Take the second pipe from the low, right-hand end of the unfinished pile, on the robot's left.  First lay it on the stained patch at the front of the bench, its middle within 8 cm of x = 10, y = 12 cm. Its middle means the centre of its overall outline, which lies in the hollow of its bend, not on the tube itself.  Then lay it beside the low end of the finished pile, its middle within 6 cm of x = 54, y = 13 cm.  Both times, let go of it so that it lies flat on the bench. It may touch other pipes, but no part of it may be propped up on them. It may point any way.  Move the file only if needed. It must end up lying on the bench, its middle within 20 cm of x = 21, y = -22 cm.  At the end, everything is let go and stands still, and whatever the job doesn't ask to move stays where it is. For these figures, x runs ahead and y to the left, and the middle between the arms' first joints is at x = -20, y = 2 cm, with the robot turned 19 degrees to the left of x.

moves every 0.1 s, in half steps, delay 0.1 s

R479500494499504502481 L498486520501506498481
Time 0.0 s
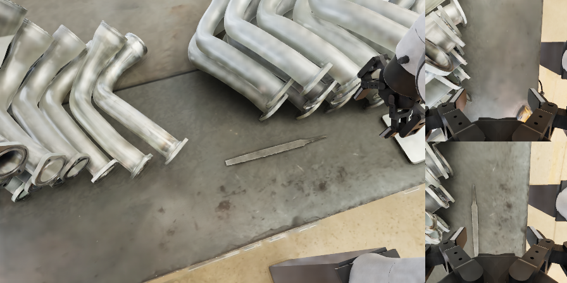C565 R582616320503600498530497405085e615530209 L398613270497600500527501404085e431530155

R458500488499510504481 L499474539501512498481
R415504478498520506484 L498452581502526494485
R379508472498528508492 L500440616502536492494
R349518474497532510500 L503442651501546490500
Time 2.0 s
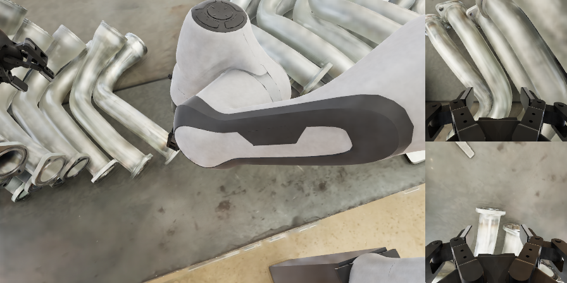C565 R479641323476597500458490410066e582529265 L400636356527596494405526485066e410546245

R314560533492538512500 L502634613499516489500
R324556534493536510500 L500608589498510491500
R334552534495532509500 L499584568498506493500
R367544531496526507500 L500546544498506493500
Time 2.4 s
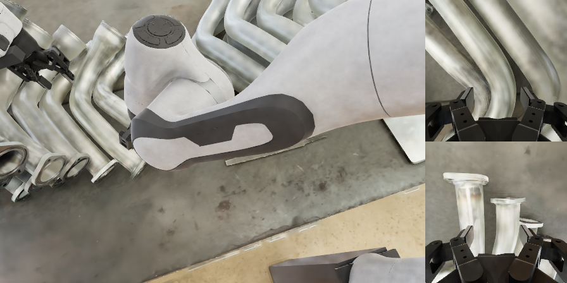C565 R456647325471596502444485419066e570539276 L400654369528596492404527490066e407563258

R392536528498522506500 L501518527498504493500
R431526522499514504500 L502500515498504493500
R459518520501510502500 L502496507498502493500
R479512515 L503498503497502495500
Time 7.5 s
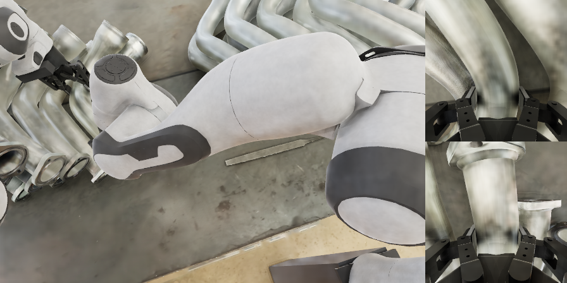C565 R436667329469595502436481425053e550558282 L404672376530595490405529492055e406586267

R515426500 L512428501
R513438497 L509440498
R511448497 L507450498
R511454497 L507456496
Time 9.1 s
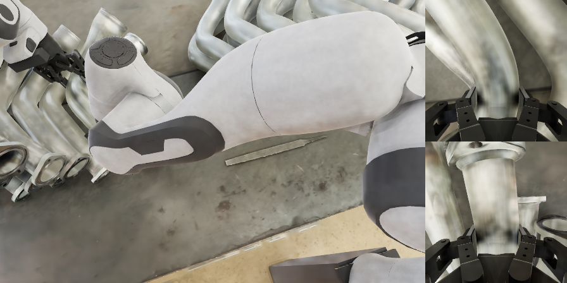C565 R439658329469595503437482424053e554552279 L406663375531594488405530490055e407582266

R493500504 L493502510
R491500504 L493502509
R491500502 L493502509
R491500502 L494502507
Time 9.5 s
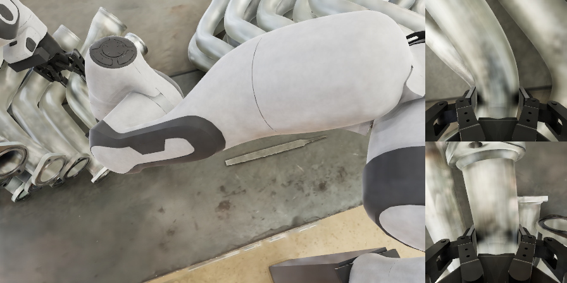C565 R439658329469595504437483424053e554552279 L406663376531594489405530490055e406582266

R492500500 L494502507
R494500500 L496502505
R496500499 L499502504
hold
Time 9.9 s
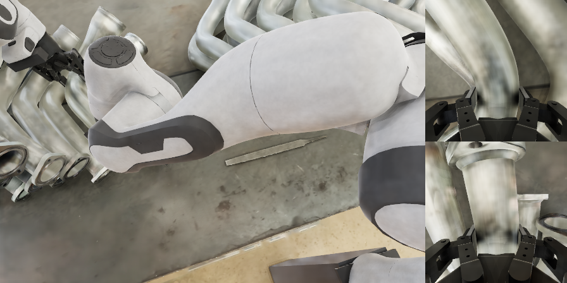C565 R438658330469595504437482424053e554552279 L405663376531595490405530490055e406582266

hold
hold
R504482493 L504486495
R508466488498498499490 L505470489500500500490
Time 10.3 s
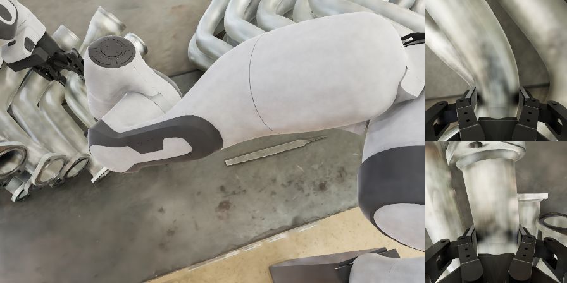C565 R438658330469595504437482424053e554552279 L405663376531595490405530490055e406580266

R530442473498492499490 L521448469500496500490
R553422459496488499490 L537428450498492499490
R593412437496482499490 L566422419494486500490
R629410420495476496490 L594422396492480500490
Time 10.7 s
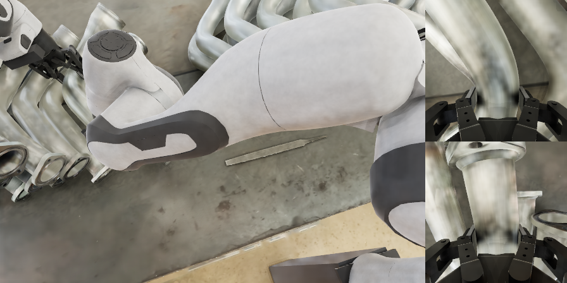C565 R439651328467594502438480424053e558548278 L406656375531595493405530489055e408572262

R659422408495472496490 L616434377490476499490
R675434402495468496490 L630446364488474499490
R683448398495466496490 L634460357488472499490
R683458398495464496490 L633468353488470499490
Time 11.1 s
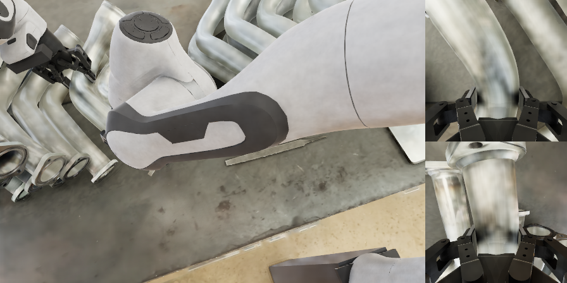C565 R458642319467594495445477420053e572535270 L420648362531595493407529479055e413554252

R680464399497462497490 L631474352490468499490
R677468402497462497490 L629474353490468499490
R676470406496460499490 L627474353489466501490
R674470408496460501490 L625474352489466501490
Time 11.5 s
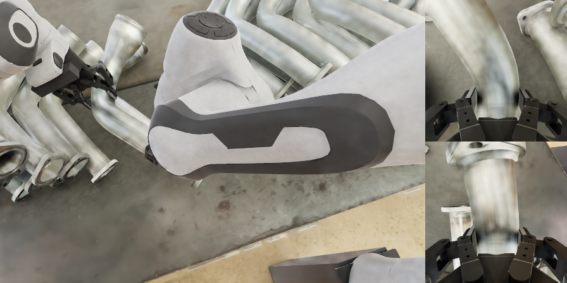C565 R481638308470594487456474414053e586526256 L438647345533594493411529466055e419540239

R671472411496458501490 L625476352487464501490
R668472414495458503490 L623478352487462501490
R665476418495456505490 L621480349487462501490
R662478419492456506490 L620482349487460501490
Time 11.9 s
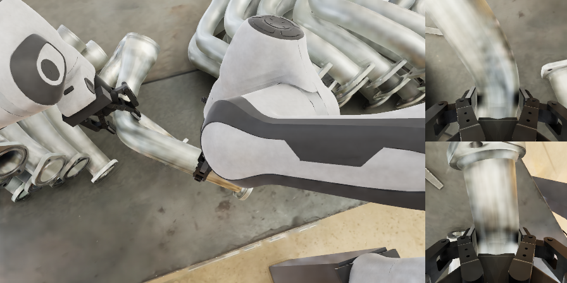C565 R504636299474594480471472409053e598523241 L456646328534594495417527451055e424531226

R657480422490454506490 L619484344487458501490
R655482423490452507490 L617486342485456500490
R649488428488450507490 L615488337485452500490
R646492431487446509490 L615492335485450500490
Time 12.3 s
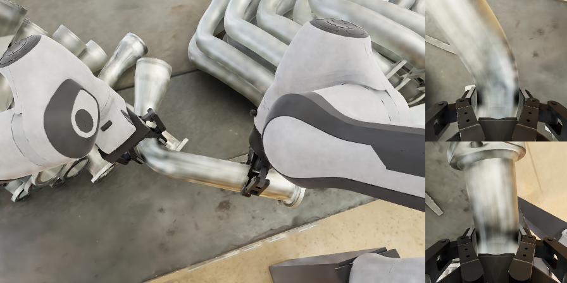C565 R526635291479593470489467406053e609523230 L473647309535594497429525434055e427526214

R635500440485442508490 L609496333483446501490
R623506445485440508490 L605502334483444501490
R601518460483438510490 L590510344481442501490
R581526471483438510490 L577518353481440501490
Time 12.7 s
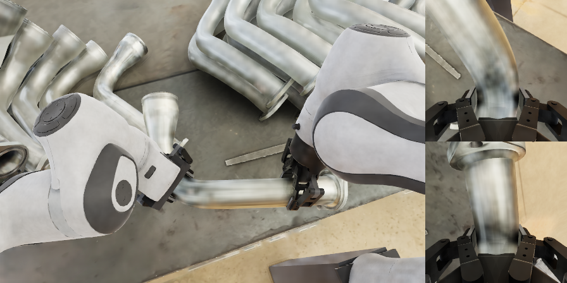C565 R546637285488591460513462409053e615524225 L490649289535594500448520417055e430524202

R547542486481438509490 L555530370482440499490
R523554500479438507490 L539542382482440499490
R483576522476438506490 L508564405481440501490
R451596540476438506490 L484580425479438500490
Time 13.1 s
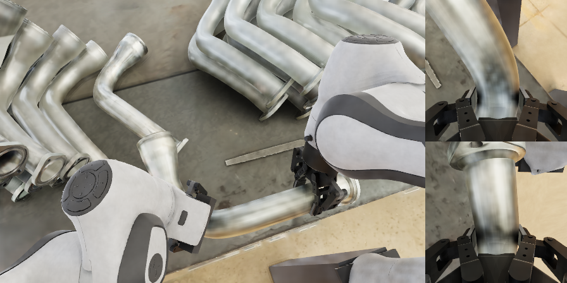C565 R553644284500589454537457417053e611524233 L498656272535593504472514405055e432523197

R425606554476444506490 L462588452481444501490
R412612560476450504490 L449594473481452501490
R421598552479462502490 L451584488484462500490
R432582543481470501490 L459570497488472499490
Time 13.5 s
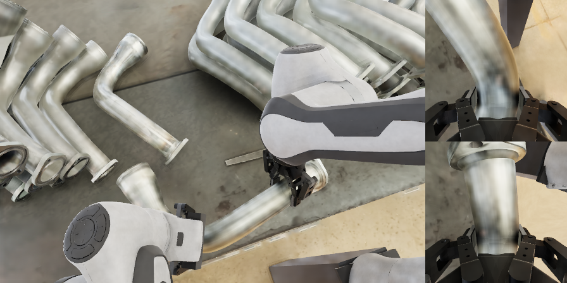C565 R542658292510586450556454431053e595524254 L491668267533594506495508400055e435524201

R457560527485482500490 L475552501490482499490
R479542517487488501490 L491536504494490498490
R497530510489492501490 L505528505495494496490
R507526504492494500490 L512524503497498495490
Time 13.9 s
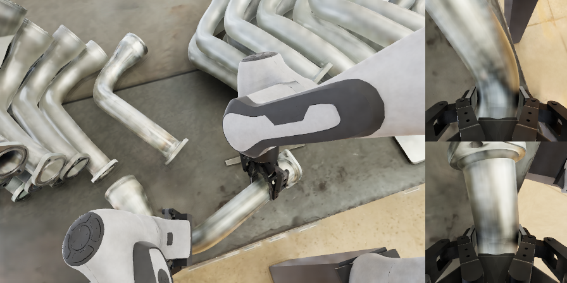C565 R535667296514584447560451437053e584528266 L486676267532595506503506400055e437526209

R511524499494496500490 L514522502
R511526497494496500490 L514522502
R511520497493496502490 L513516499
R512514495493496502490 L513510497
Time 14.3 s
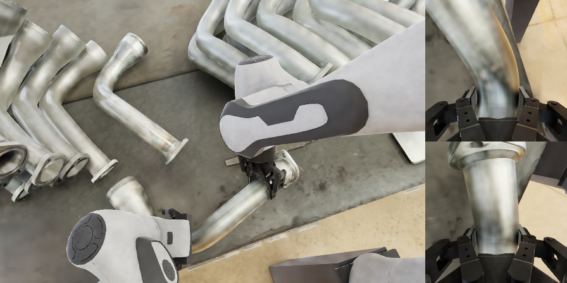C565 R535670296514584448560451437053e582530268 L486679267532595506503506400055e439528213

R512508495493496502490 L513504497
R512504495493496502490 L513500497
R510504494493496502490 L513498497
R510504494493496502490 L513498497
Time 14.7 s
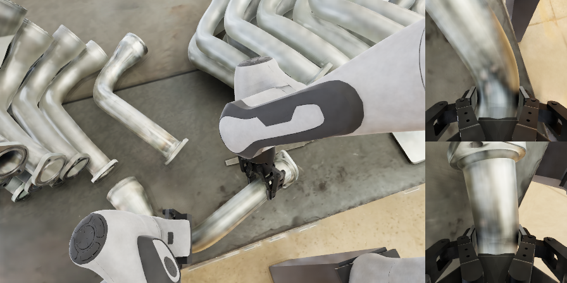C565 R535670296514584448560451437053e582530269 L486679267532595506503506400055e439528215

R510504494493496502490 L513498497
R510502493493496502490 L511498497
R508502492494498500490 L509498496
R505500489494498500490 L505498495
